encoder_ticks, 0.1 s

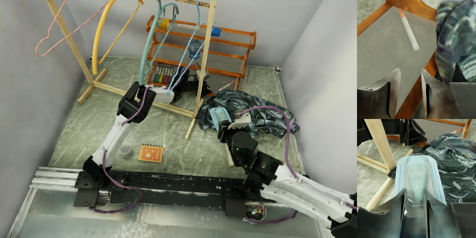R joints 58 29 17 -1 46 11, 218 -178 181, 97 18 -16, 18 -98 -2, 23. L joints -36 151 106 33 35 7, 503 -147 48, 35 -92 -16, -94 -35 0, 30. Camera -181 -15 841, 52 2 -85, 6 -100 1
2709,2376,2236,2036,2567,2171,23,1635,3766,3253,2418,2450,2130,30

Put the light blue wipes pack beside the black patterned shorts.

2901,2438,2219,1922,2794,2365,18,1624,3789,3273,2422,2428,2115,29
